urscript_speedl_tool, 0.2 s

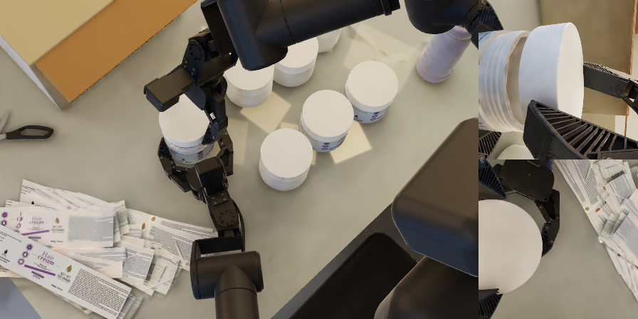R -103 1116 451, -25 94 -23, -67 0 74, 100. L -109 1186 472, -37 20 91, 93 0 37, 99. Camera 1214, 0 95 32, 100 0 0

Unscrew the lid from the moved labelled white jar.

speedl(in_tool([0.000, 0.001, -0.003, 0.00, 0.00, 0.00]), a=5) # right
rq_move(115) # right
speedl(in_tool([0.000, 0.000, 0.000, 0.01, 0.00, -0.01]), a=5) # left
rq_move(118) # left
